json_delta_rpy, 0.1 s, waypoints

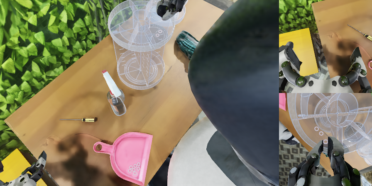R 401 -263 329, 20 29 -94, 82 -57 0, 10. L 456 352 143, 77 -21 -60, -25 -97 1, 121. Camera 163 141 719, 28 -33 -90, -76 -65 0

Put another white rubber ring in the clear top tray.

{"right": {"position": {"x": -0.2, "y": -0.9, "z": -30.0}, "rotation": {"roll": -0.2, "pitch": 0.3, "yaw": 0.2}, "grip": 0.04}}
